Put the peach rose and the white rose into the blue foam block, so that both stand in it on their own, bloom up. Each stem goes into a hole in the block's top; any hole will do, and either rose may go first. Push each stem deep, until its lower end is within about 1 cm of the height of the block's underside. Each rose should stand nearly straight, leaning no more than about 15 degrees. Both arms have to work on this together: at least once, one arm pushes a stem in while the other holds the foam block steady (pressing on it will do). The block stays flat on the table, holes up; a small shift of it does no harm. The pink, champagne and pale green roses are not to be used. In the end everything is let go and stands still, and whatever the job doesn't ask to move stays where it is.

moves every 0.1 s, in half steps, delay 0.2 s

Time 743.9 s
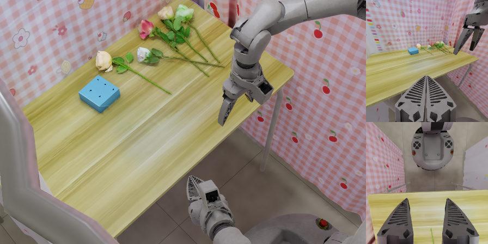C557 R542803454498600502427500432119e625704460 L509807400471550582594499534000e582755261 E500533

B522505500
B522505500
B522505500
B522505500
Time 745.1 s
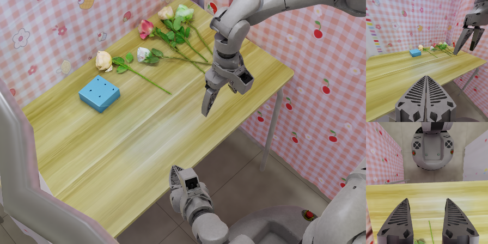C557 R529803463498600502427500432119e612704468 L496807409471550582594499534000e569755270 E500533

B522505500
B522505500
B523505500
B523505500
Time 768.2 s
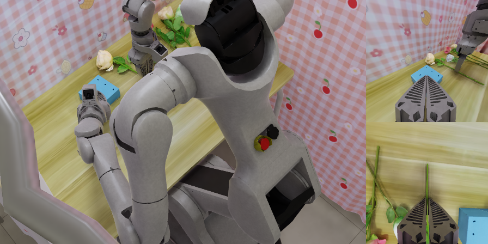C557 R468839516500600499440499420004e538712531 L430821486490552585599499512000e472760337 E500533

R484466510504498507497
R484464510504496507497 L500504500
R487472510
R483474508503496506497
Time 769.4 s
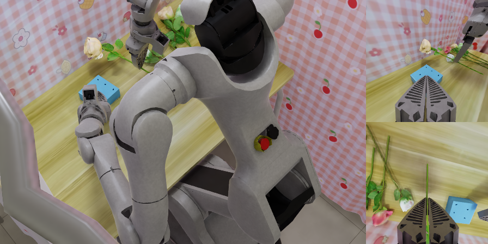C557 R462825517487599506451499413004e546704534 L430822486490552585599499512000e472760338 E500533

R476466504504494510497 L500502500
R476466507506492511497 L499504501
R477468506504492510497e516498501
R479470501506494511497 L500502500
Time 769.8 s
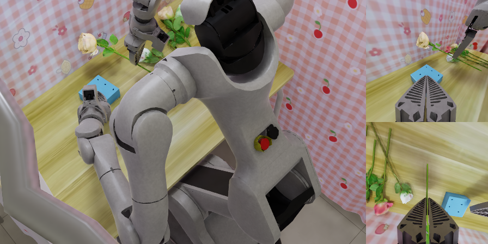C557 R458819518480598509456499410004e548702534 L430822486490552585599499512000e472760338 E500533

R484476499506494511497 L501502501
R483476494504494513497 L501504501
R479474499506494514497 L500504500
R482476499504496513497
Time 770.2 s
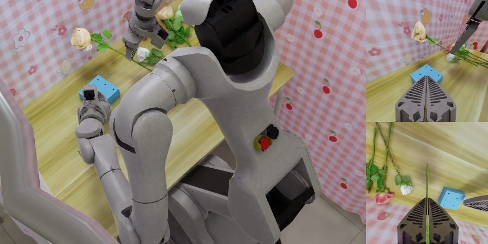C557 R455814518472595511461499408004e552702534 L430823487490552585599499512000e472760338 E500533

R477480494506498517497 L499504501
R475480491507498521497 L499504501
R479486484506498523497 L500504503
R490492490503500514497
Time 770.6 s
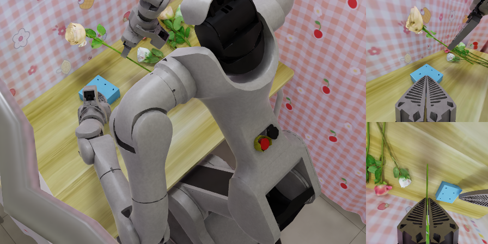C557 R449809516459590515465499406004e557703534 L430824487490552585599499512000e472760338 E500533

R490494487501500513497 L500502500
R480488489506500520497 L500504500
R480490483506500523497 L500506500
R482490482506500523497 L501506501
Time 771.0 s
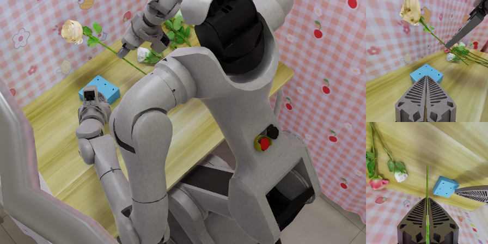C557 R445807514447583518467499406004e563706533 L430824487490552585599499512000e472760338 E500533

R482490482506500523497 L500504503
R482490482504500524497
R482492482503498523497 L499504501500502500500
R484492482504498521497 L499504501
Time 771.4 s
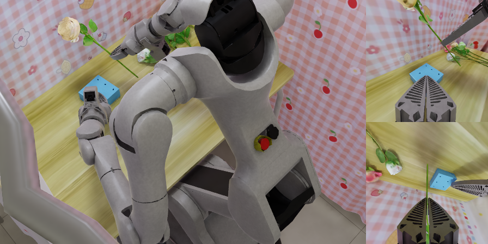C557 R441804511435573521469499405004e568711531 L430825487490552585599499512000e472760339 E500533

R482490482506500523497 L501504501
R482492482506500523497 L501504501
R482494482504498521497 L503504503
R483494483504498521497e511540483 L503504503
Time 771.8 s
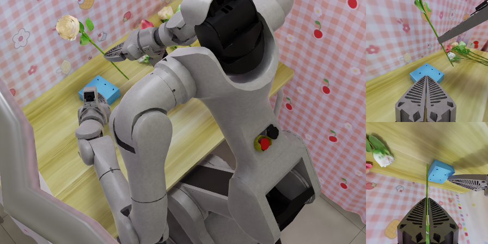C557 R437801508423560522471498404004e571716529 L430826487490552585599500512000e472761339 E500533

R482494484506500523497e507542482 L501504501
R486498483504500521497 L501504501
R482496482503498523497 L501504501
R482494484504498524497 L501504501
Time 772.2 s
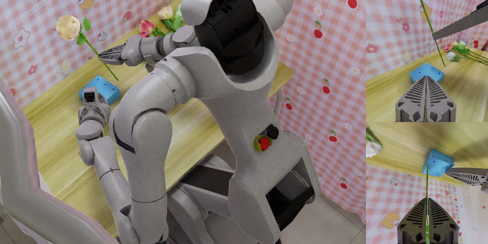C557 R432798504413543523473498404004e572725525 L430827488491552585599499511000e471761339 E500533

R482494484504500521497 L501504501
R482494487504500518497 L501504501
R486494489503500514497
R489496492503500514497 L499502501
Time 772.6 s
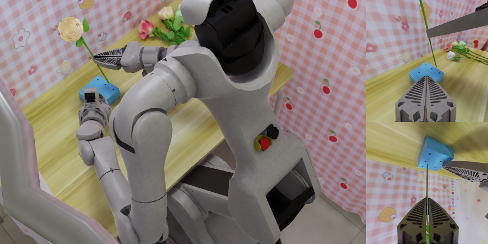C557 R429796501407530523475498403004e571731522 L430827488491552585599499511000e471761339 E500533

R486492492503500514497
R487494493503500514497 L500502503
R487492493503500514497 L501504501
R489494494503500511497
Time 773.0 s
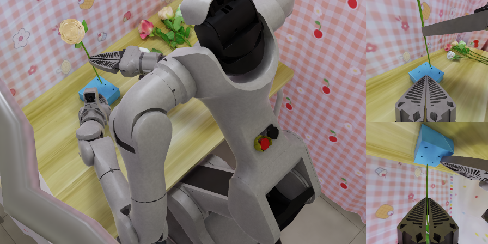C557 R426795499405520523476499403004e568737520 L430828488491552585599499511000e471761340 E500533

R492496497501500507497
R493500499500500506497
R493502499501500507497 L500502500
R493504496501500507497
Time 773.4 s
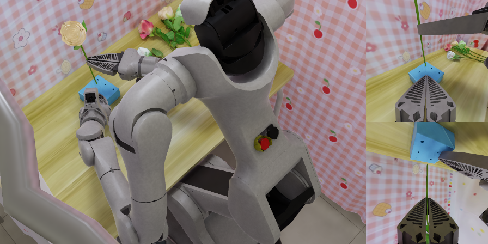C557 R424795498404513523477499403004e566741517 L430828488491552585599499511000e471761340 E500533

R494504497 L499502501
R496502499500500506497
R494500500500500506497
R496504499501502504497
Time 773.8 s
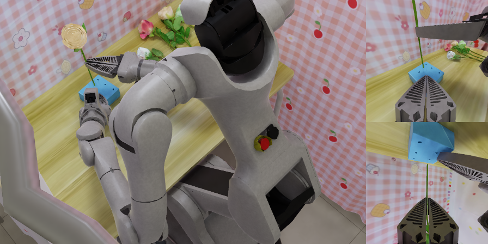C557 R423796497403509522477499403004e565743515 L430828488491552585599499511000e471761340 E500533

R494500497 L500502500
R496502499499500504497
R496500501
R497500500500500503497 L500502500
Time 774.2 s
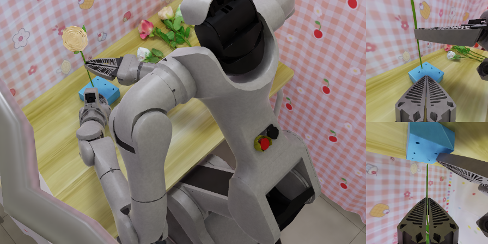C557 R423797496403506523477500403004e564746513 L430828488491552585599499511000e471761340 E500533

R496498499501500504497
R494498500
R496500501 L501502499
R496500501500500506497
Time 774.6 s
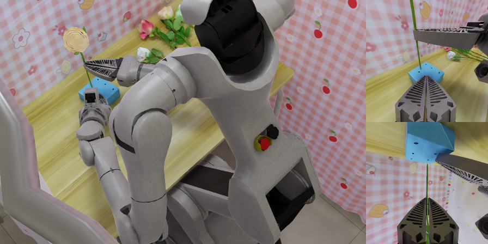C557 R422798495403505522478500402004e563747512 L430828488491552585599499511000e471761340 E500533

R496500501e500514486 L500502500
R497502497
R497502497500500503497 L500502500
L500502500
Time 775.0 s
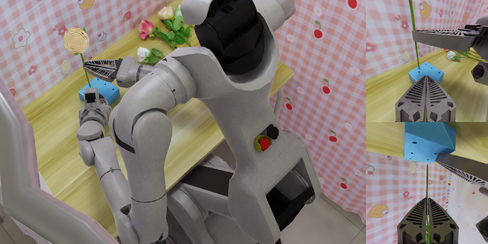C557 R422798495402502522478499402004e563749510 L430828488491552585599499511000e471761340 E500533

hold
R499496501
R499496501
hold
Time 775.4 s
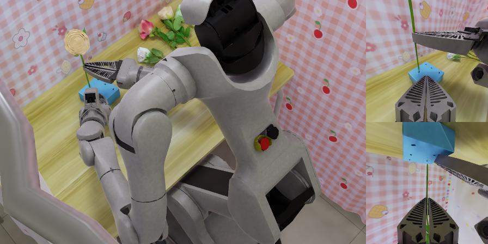C557 R422798495402502522478500402004e563750509 L430828488491552585599499511000e471761340 E500533

hold
hold
R500502500
R500504500
R501506499
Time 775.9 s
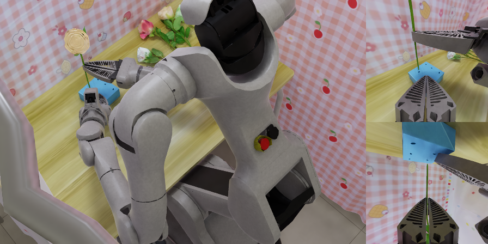C557 R421798495402501522478499402004e563750509 L430828488491552585599499511000e471761340 E500533

hold
hold
R500504500
R500506500503500500497
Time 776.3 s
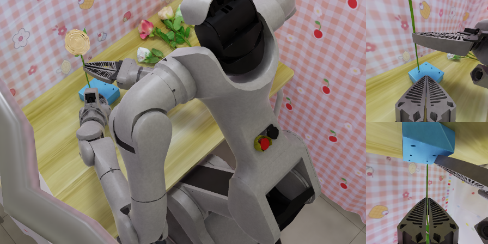C557 R422799495402501522478499402004e563751508 L430828488491552585599499511000e471761340 E500533

R500506500
R501506501
R501506501
R501504501
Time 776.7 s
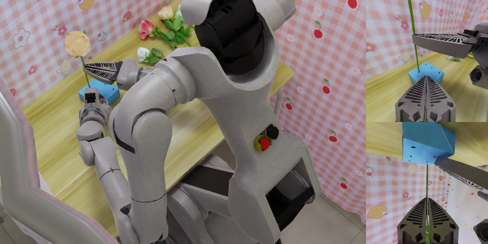C557 R422800495402501522478501402004e562751508 L430828488491552585599499511000e471761340 E500533

hold
hold
hold
R499502501
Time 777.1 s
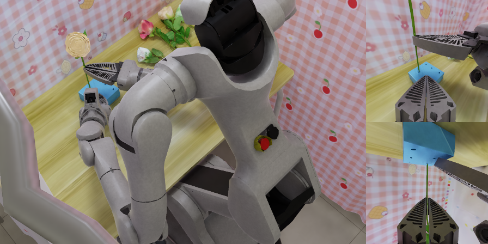C557 R422800495402501522478501402004e562751508 L430828488491552585599499511000e471761340 E500533

R500502503
hold
R500504503
R499506501
R500506500
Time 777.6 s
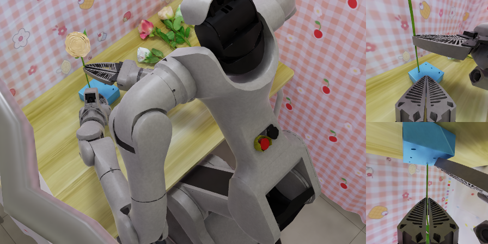C557 R422800495402501522478501402004e562751508 L430828488491552585599499511000e471761340 E500533

R500504500
R500504500
R499506499
R499506499
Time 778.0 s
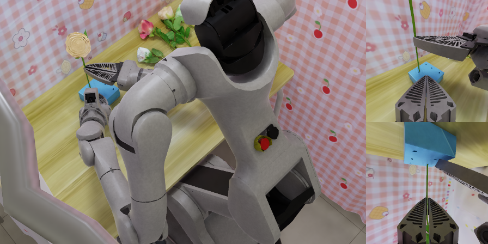C557 R422801495402501522478501402004e562752507 L430828488491552585599499511000e471761340 E500533

R499508499
R499508499
R499508499
R500506500
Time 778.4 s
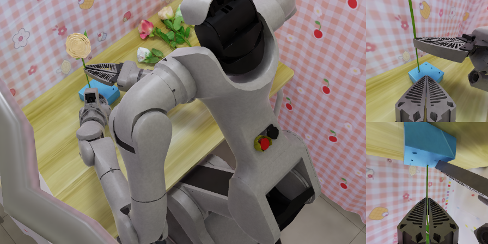C557 R422802495402501522478501402004e562752507 L430828488491552585599499511000e471761340 E500533

R500506500
R499506499
R499508499
R500508500
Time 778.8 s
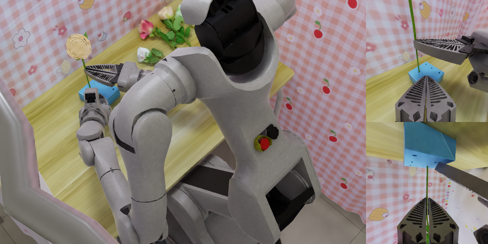C557 R422803495402501522478501402004e562753506 L430828488491552585599499511000e471761340 E500533

R500508500
R499506499
R499508499
R500508500
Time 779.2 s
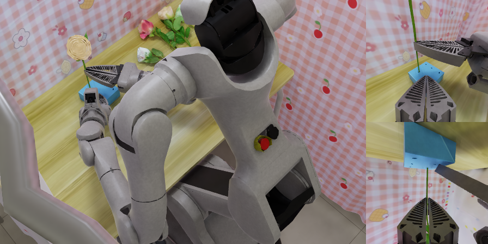C557 R422804495402501522478501402004e561753505 L430828488491552585599499511000e471761340 E500533

R500508500
R499506499
R499506499
R500506500
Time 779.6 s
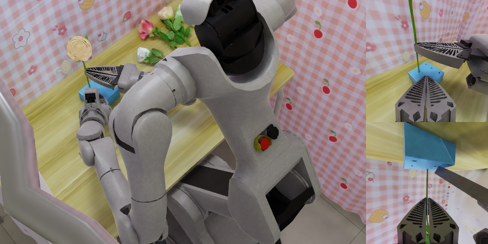C557 R422805495402501522478501402004e561754505 L430828488491552585599499511000e471761340 E500533

R500508500
R499508499
R499508499
R500506500
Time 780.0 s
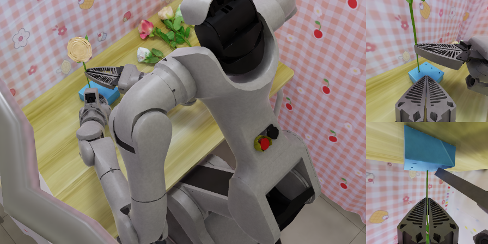C557 R422806495402501522478501402004e561755504 L430828488491552585599499511000e471761340 E500533

R500506500
R499506499
R499508499
R500508500
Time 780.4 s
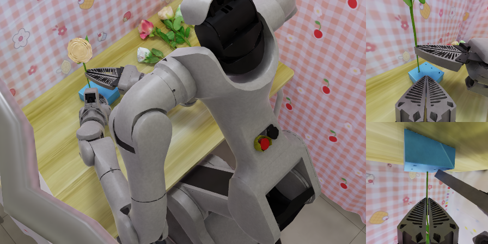C557 R422807495402501522478501402004e561755503 L430828488491552585599499511000e471761340 E500533

R500506500
R500506500
R499508501
R497508500
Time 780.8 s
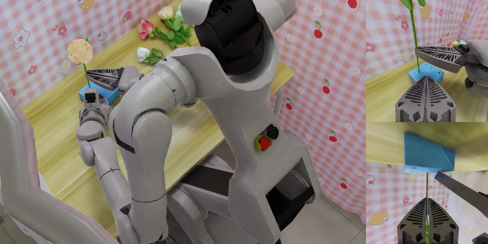C557 R422808495402501522478501402004e560756502 L430828488491552585599499511000e471761340 E500533

R500508500
R500508500
R500508500
R500506500
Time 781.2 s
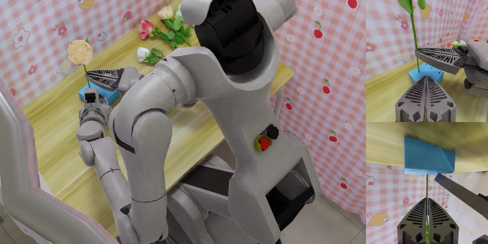C557 R422809495402501522478501402004e560756502 L430828488491552585599499511000e471761340 E500533

R500508500
R500508500
R500506500
R497504500
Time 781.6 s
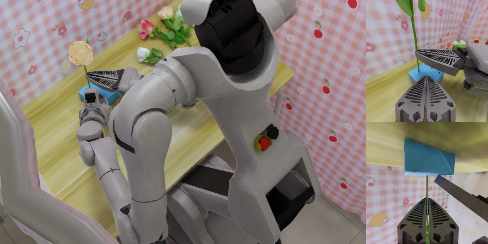C557 R422810495402501522478501402004e560757501 L430828488491552585599499511000e471761340 E500533

hold
hold
hold
hold
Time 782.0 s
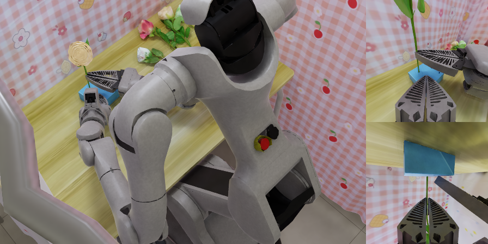C557 R421811495402501522478501402004e560757501 L430828488491552585599499511000e471761340 E500533

R500502500500500500519
R500502500500500500519
R500502500500500500515
hold
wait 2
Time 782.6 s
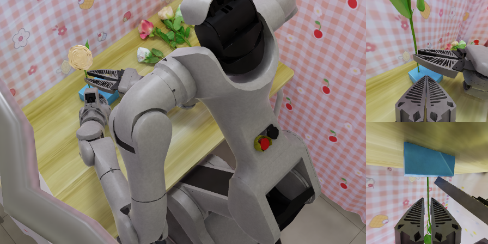C557 R421811495402501522478501402021e560757500 L430828488491552585599499511000e471761340 E500533

hold
R513500499499500499500
R524500499499502496500
R531502500499502493500
R530502501500500492500
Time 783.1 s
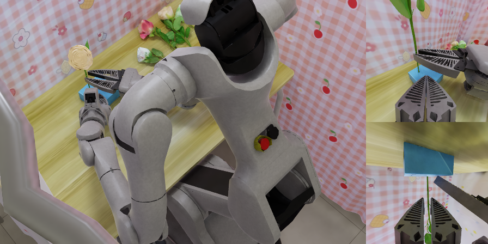C557 R423811495403501522478500403021e561757501 L430828488491552585599499511000e471761340 E500533

R530498504501500493500
R528498506501500496500
R530500504500500494500
R528504509499502487500
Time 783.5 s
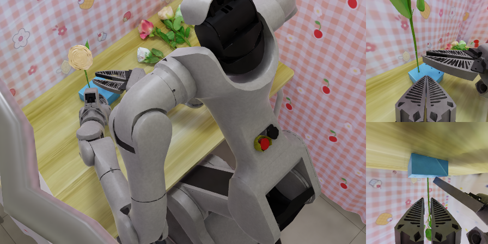C557 R429811494403506522477499403021e566753505 L430828488491552585599499511000e471761340 E500533

R527506513499502484500
R525506517499502482500
R525508517499502482500
R513502513500500489500
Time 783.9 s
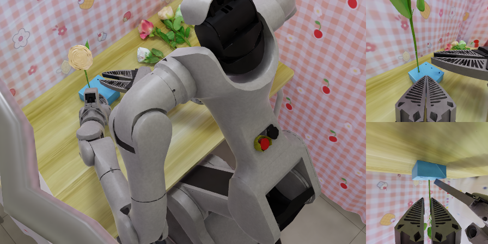C557 R435813494404515523477499403021e570748509 L430828488491552585599499511000e471761340 E500533

R516504513500500489500
R523508511497502483500
R525508514496502482500
R523504514497500483500
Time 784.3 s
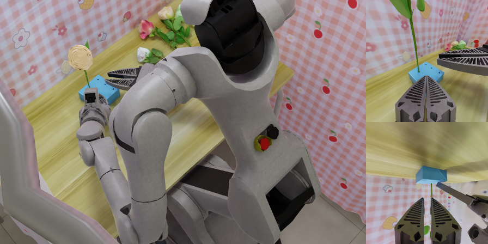C557 R439814496406526523475499403021e574742514 L430828488491552585599499511000e471761340 E500533

R524506516497500483500
R524506516499502482500
R525506517499502482500
R524504516497500483500e525470509
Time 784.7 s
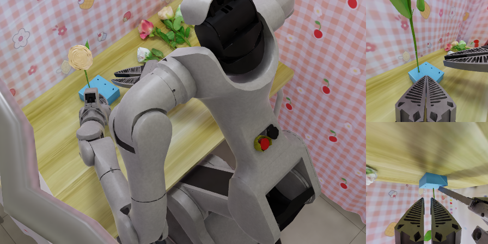C557 R444817498411538523474498403021e578735518 L430828488491552585599499511000e471761340 E500533

R524506516496500482500e524470507
R530508516497502480500
R525504514499502482500
R525506514497500483500
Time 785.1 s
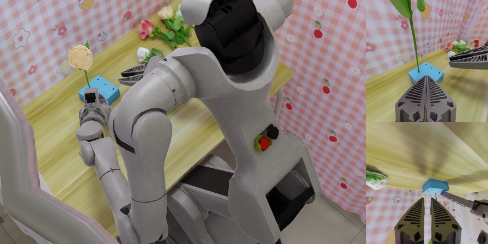C557 R450819500417551522473498404021e582729520 L430828488491552585599499511000e471761340 E500533

R525506514497500483500
R527506516497502480500
R524506513496500482500
R523504514497500483500
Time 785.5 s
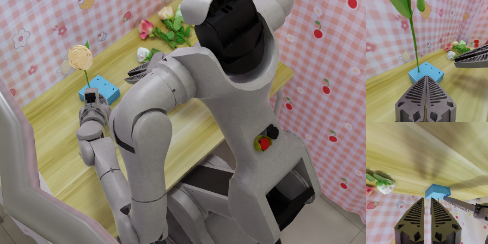C557 R456822502426564521471498404021e584724521 L430828488491552585599499511000e471761340 E500533

R525504514499500482500
R525504514499500482500
R524502518497502483500
R523502517497502483500
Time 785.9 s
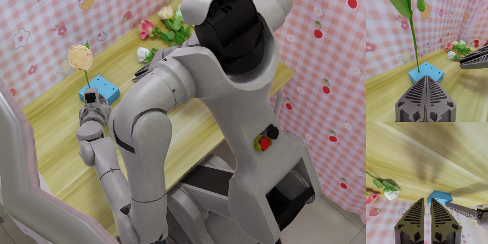C557 R461824503434573519471498404021e584720523 L430828488491552585599499511000e471761340 E500533

R521502518497498483500
R521500521497498483500
R520498525500498483500
R520500525500498483500
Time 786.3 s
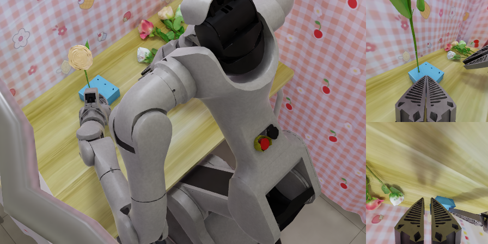C557 R467825506445582516470498405021e583716525 L430828488491552585599499511000e471761340 E500533

R510498518500498489500
R508496520499498490500
R516500521497496486500
R518498530499496484500
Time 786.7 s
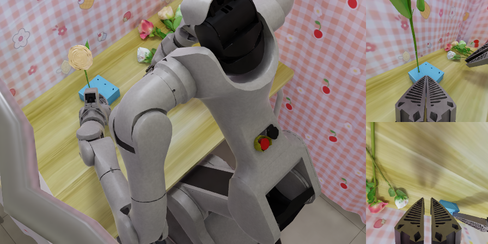C557 R470826509453587514470499405021e581714526 L430828488491552585599499511000e471761340 E500533

R517496528499496484500
R511496523500496489500
R511496523500496489500
R518500524499496484500e472478514
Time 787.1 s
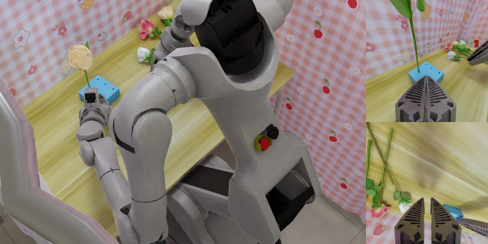C557 R474826513462592511472500404021e577710529 L430828488491552585599499511000e471761340 E500533

R518498530500496483500e467476516
R514494531499496484500
R511496523499496487500
R513496524499496487500
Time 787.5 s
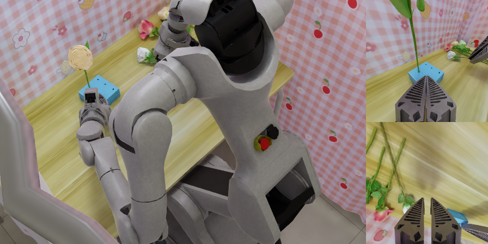C557 R478827517473596508474500404021e573707531 L430828488491552585599499511000e471761340 E500533

R518498524499496484500
R518498530499496484500
R518498527497494483500
R514496523499496487500
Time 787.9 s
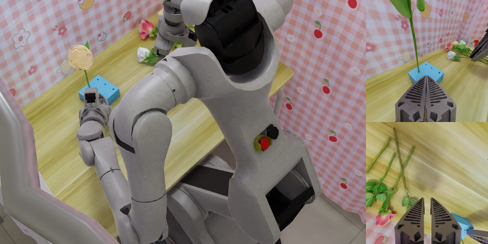C557 R481827520481598506475501403021e568705532 L430828488491552585599499511000e471761340 E500533

R513496521499496487500
R517498523499496484500
R518496527499496484500
R520496525497496483500
